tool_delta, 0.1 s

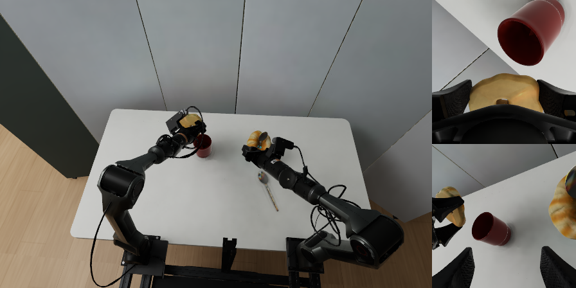R 120 819 464, -43 52 74, 81 59 6, 57. L -99 899 604, 31 63 71, -76 61 -21, 91. Camera 1054, -1 86 52, 100 1 0

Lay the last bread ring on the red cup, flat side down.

R518452498513475523501 L534441455538499503495
